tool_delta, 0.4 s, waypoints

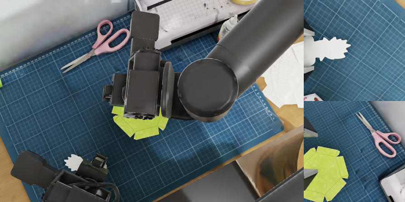R -53 692 162, -22 97 13, 97 22 -6, 55. L -126 780 15, -1 97 26, 44 -23 87, 50. Camera 836, 0 98 22, 100 0 0

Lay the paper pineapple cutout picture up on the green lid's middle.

R491509485535514463501 L491521483465514536489
